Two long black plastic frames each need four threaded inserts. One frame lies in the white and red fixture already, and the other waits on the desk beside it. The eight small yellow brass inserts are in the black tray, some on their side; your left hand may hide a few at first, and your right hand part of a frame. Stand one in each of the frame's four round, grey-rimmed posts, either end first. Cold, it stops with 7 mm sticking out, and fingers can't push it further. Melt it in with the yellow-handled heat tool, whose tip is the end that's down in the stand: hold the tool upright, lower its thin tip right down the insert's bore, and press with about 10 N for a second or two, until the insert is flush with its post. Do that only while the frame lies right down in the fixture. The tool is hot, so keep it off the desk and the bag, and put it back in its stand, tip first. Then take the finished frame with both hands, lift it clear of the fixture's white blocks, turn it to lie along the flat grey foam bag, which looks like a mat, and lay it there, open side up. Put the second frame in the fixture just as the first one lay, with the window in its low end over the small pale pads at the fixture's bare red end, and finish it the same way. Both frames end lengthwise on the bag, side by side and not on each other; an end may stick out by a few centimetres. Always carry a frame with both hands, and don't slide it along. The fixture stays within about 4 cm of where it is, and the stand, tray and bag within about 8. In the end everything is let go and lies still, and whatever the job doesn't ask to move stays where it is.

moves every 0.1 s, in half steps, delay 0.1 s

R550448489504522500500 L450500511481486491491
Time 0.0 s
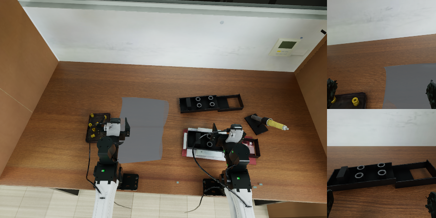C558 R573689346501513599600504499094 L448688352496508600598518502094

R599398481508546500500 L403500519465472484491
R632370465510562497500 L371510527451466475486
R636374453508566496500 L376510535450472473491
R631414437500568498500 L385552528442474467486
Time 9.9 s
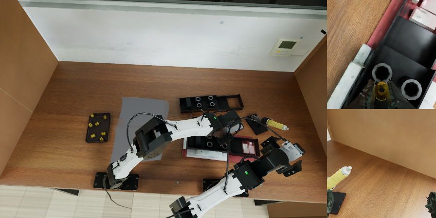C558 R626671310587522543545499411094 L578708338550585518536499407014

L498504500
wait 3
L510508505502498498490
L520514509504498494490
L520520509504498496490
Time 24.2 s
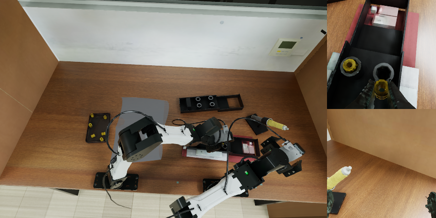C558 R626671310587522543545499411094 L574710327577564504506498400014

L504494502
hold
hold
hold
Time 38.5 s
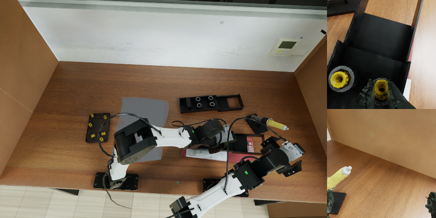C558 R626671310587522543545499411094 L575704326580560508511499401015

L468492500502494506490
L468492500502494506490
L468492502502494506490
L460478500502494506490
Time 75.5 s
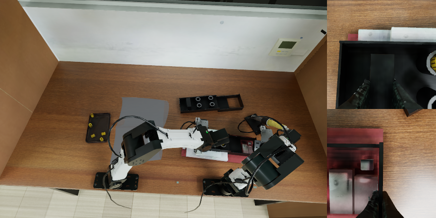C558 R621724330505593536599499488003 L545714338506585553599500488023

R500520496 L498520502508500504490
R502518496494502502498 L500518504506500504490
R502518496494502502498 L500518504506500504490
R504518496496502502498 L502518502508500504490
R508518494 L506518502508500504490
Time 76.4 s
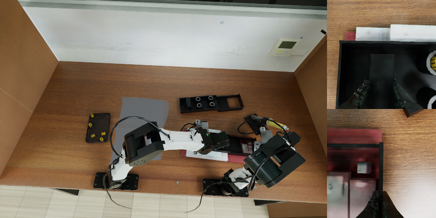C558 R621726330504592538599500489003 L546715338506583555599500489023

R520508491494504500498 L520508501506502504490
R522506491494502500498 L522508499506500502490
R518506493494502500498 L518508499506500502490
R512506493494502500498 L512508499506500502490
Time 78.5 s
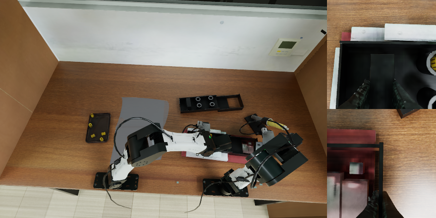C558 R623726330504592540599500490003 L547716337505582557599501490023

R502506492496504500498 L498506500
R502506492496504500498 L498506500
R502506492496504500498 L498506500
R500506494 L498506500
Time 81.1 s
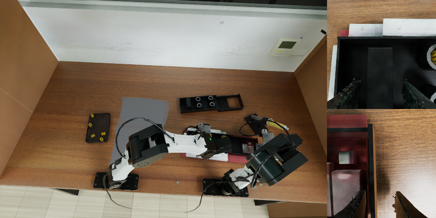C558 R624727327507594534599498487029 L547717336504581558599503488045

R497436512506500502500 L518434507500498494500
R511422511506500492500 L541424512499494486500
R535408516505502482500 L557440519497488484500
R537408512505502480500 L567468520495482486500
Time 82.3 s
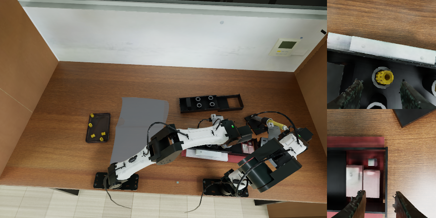C558 R622711329501592538599503489029 L563710342497586552600501504041

R512496495496502494500 L500532500
R508500498 L500528500
L498522500
L500518500
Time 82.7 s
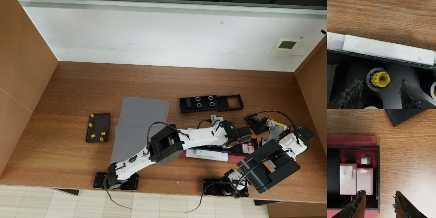C558 R623711328504593536599500488029 L563713342497586551600501505041

L500516500
L500514502
L500514502
L500514502
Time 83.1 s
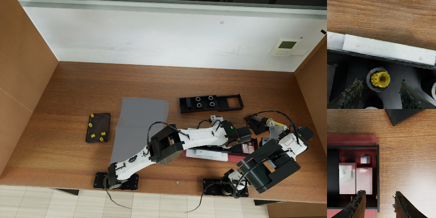C558 R623711328505593536599500488029 L563713342497586551600501505041

L500512500
L500510500
L500510500
L500506500
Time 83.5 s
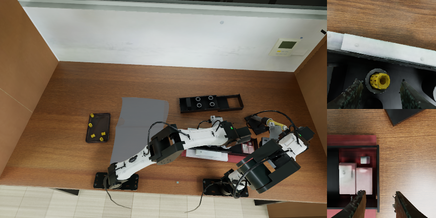C558 R623711328505593536599500488029 L563714342496586551600501505041

hold
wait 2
L498500502502500502500
L496502504502498504500
L494502506504498506500
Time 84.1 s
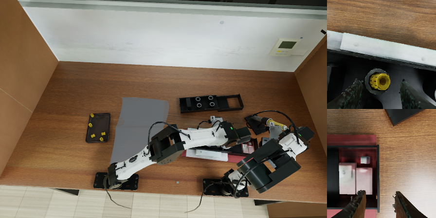C558 R623711328504593536599500488029 L563715342496586551600501506041

L494498508506498506500
L499488510508500502493
L501482510508500500493
L500482508506500500500
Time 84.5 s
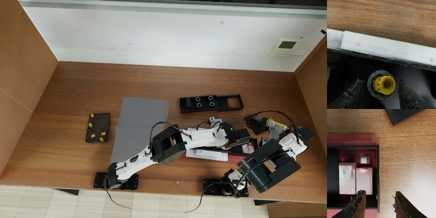C558 R623711328504593536599500488029 L562717342493586551600504506036

L500482508
L500482506
L500482508
L502484506506500498493
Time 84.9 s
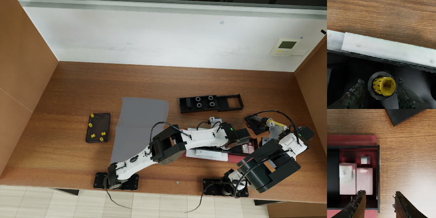C558 R623711329504593536599500488029 L562717342493585552600504506034

L504484506504500498493
L504486502
L506486502
L504490500
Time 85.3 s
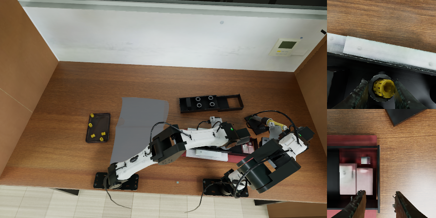C558 R623711329504593537599500488029 L562716343493584553600504506028

L504492500
L502494500500500498495
L502494500500500498495
L502494500
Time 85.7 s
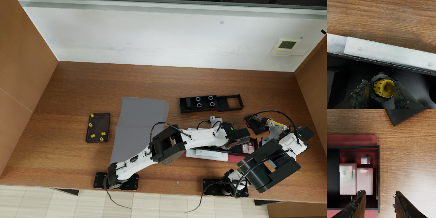C558 R623711329504593537599500488029 L562716343493584554600505506027

L502494500
L502494500
L502494500500500498490
L502496500
L502496500
L502496500
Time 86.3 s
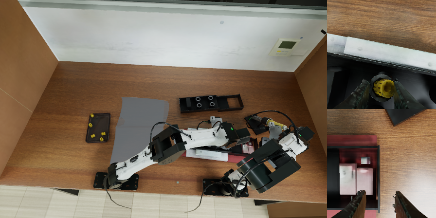C558 R623711329504593537599500488029 L562716343493584553600505506026

L502496500
L502496500
L502496500
L502496500
L502496500
L502496500
L502496500
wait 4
L500498502502500500514
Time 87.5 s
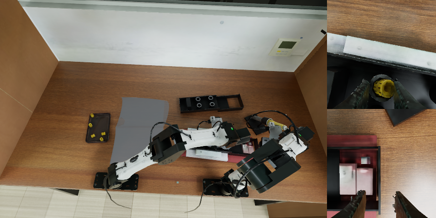C558 R623711329504593537599500488029 L562716343493585553600504506026

L500498500502500500506
hold
L496504498
L496506498
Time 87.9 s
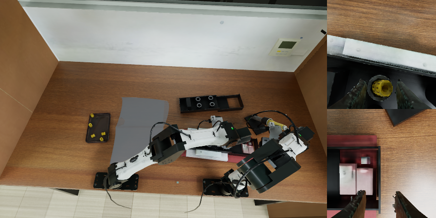C558 R623711329504593537599500488029 L563715343494584554600503506032

L496506498
L496506496
L496506496
L496506498
L496500498498500500500
L496492498
L496492496
L498494498
hold
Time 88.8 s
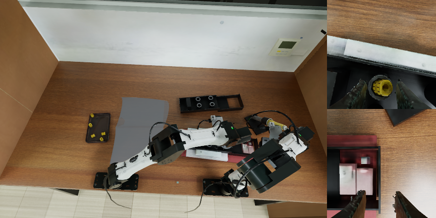C558 R623711329504593537599500488029 L562713343494584554600503506032

hold
L500500498500500498494
L500500498500500498494
hold
L498504498
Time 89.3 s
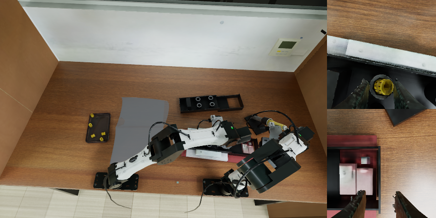C558 R623711329504593537599500488029 L562713343495584554600502506027

L498506498
L500506498
L502502500500500500495
L502502498500500500495
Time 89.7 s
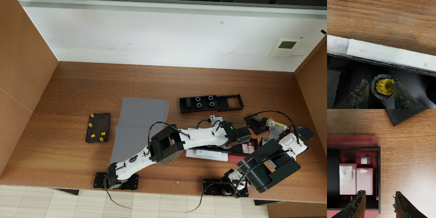C558 R623711329504593537599500488029 L562713343494584554600503507025

hold
hold
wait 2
L502500500500502500495
L502502500500502500495
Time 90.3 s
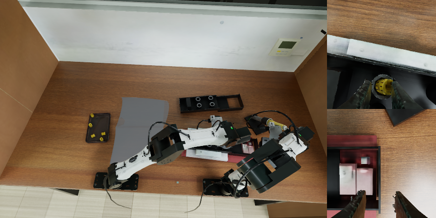C558 R623711329504593537599500488029 L562713343494584554600503507020

L500502500
hold
hold
hold
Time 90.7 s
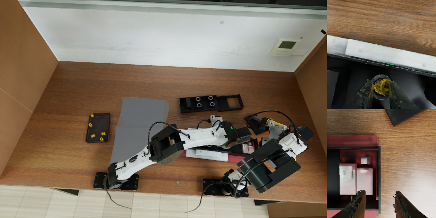C558 R623711329504593537599500488029 L562713343495584554600502507018

hold
hold
hold
hold
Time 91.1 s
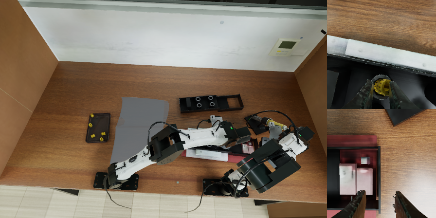C558 R623711329504593537599500488029 L562713343495584554600502506018

L500500500498500500513
L500500500498500500513
L500500498498500500507
hold
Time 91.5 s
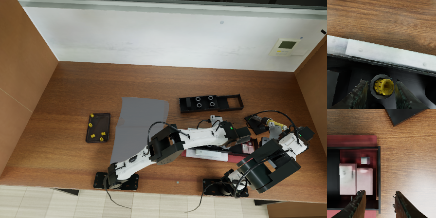C558 R623711329504593537599500488029 L562713343495584554600502506030

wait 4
L502504504502498500500
L502510506504498502500
L502508506
L502508506
L502508506
L502508506
L502508506504498502496
L502508506
L502510504
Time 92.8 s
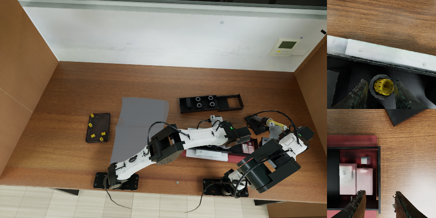C558 R623711329504593537599500488029 L562713343495584554600502506028

L500512502
L500510500
L500506500
L502502500500500500494
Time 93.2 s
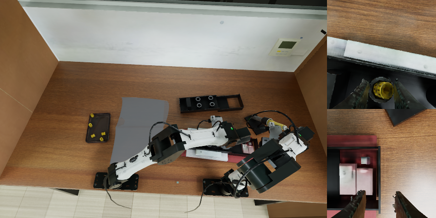C558 R623711329504593537599500488029 L562715344494583555600503507027

L500500500500500500494
hold
hold
hold
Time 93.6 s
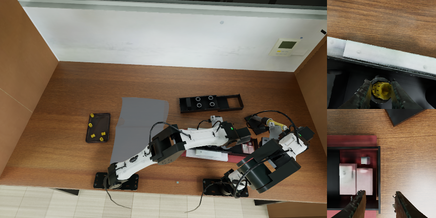C558 R623711329504593537599500488029 L562715344494583555600503507022

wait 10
L500498500
L498496500
L498494500
L498492500
L498492500
L500492500
L500492500
L500492500
L502494500
L502494500
L502494500
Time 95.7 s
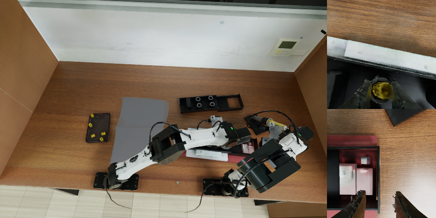C558 R623711329504593537599500488029 L562714344493583555600503507022

L502494500
L502496500
hold
hold
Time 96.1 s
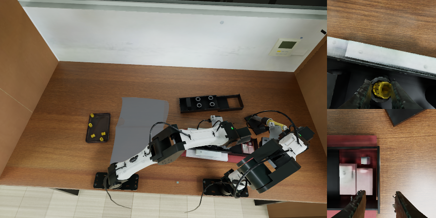C558 R623711329504593537599500488029 L562714344493583555600503507022

hold
L502498500500500498508
L502498500500500498508
L500498500
hold
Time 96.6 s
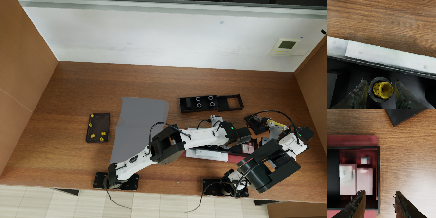C558 R623711329504593537599500488029 L562714344493583555600503507029

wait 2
L498504500
L498510500500500502500
L498510500
L498510498
L498510498
L498510500
L496510500498500502490
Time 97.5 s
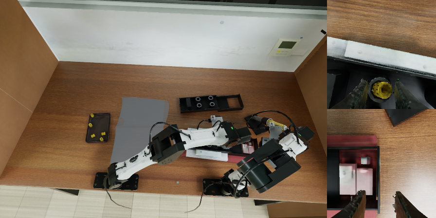C558 R623711329504593537599500488029 L562714344494583555600503507029

L496510500498500502490
L498510500500500502495
L498510498
L496510500
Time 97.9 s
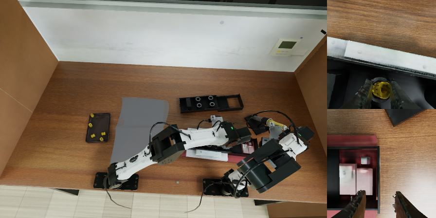C558 R623711329504593537599500488029 L562714344494583555600503507020

L496510500
L496506500
L496502498
L498500498500500502494
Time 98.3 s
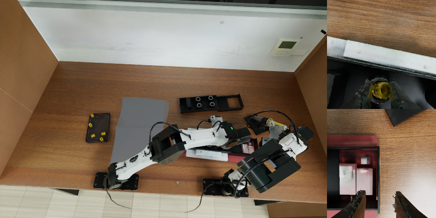C558 R623711329504593537599500488029 L562715344494583555600503507020

L496498500500500502494
L496498500500500500495
L496496500
L494494500500500502495
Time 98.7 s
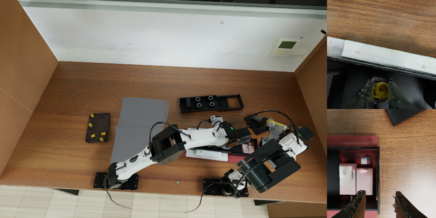C558 R623711329504593537599500488029 L563715344494583555600502507016

L494494500500500502495
L496494500500500500506
L496494500
L494494500
L494494498
L496494500
L496494500
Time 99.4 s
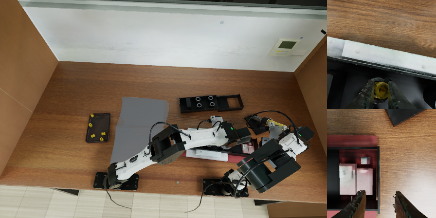C558 R623711329504593537599500488029 L563715344495583555600502507016

L496494500
L496494500
L496494500
L496494500
L496494500
L498494500
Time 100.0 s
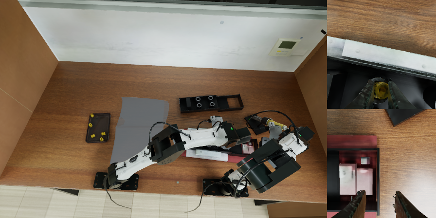C558 R623711329504593537599500488029 L563715343495583555600502507016

L498494502
L498494502
R501474488515518489511 L498494502500500502519
R503448476531534478511 L498494502500500502519
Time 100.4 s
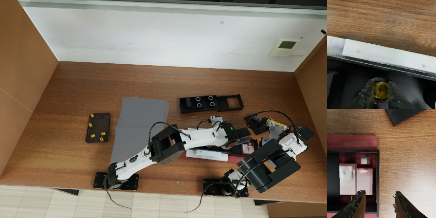C558 R624711329505593537599499487032 L562714343494584555600503507019

R498428462545548474517 L504494502502500498511
R498426458549556475512 L514496503502500494500
R494434458549556479516 L512496503502500494500
R494438458551556481511 L510496503
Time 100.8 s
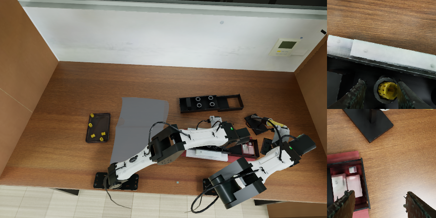C558 R625697324534578553592484465053 L560714343492583555600506507034

R498438458551558483516 L516466503502500492500
R498440456553558483511 L522434505503500488500
R502442454553558483516 L520432505501500490500
R507446450553560483512 L514450503502500492500
